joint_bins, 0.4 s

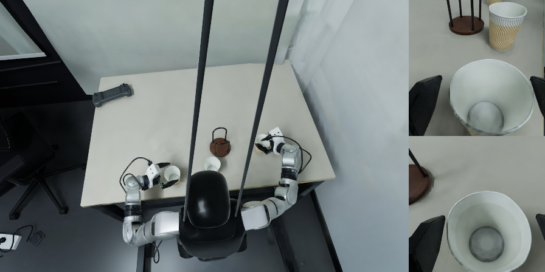R joints -32 -53 -8 27 19 34 56, 367 -286 83, 72 42 -55, 49 -87 -3, 82. L joints -3 46 11 -5 -29 11 -71, 245 144 88, 36 -88 -32, -92 -39 1, 82. Camera -131 16 1049, 49 -2 -87, -8 -100 -2

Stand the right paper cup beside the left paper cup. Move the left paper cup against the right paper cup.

127 129 129 129 128 127 128 255 128 128 128 129 128 127 128 255
